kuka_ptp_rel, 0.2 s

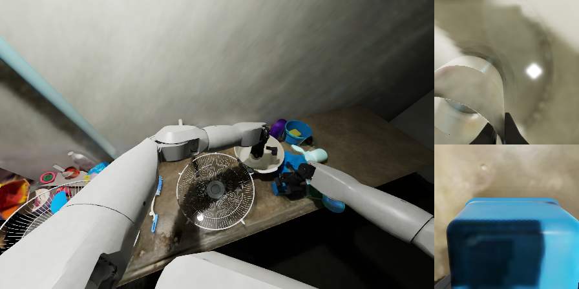R joints -53 -49 89 84 4 -9 59, 523 -221 28, -8 19 -98, 92 39 0, 70. L joints 65 17 -91 -63 4 38 63, 645 -37 105, -2 -10 -99, -99 11 1, 6. Torso joints -47. Base. Head 15 52. Camera 143 73 811, 59 16 -79, 26 -97 0

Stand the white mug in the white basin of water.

R: GRIP(29.2)
L: PTP_REL {A1 0.10, A2 -0.06, A3 0.04, A4 0.03, A5 -0.02, A6 -0.10, A7 -0.03}
L: GRIP(0.0)
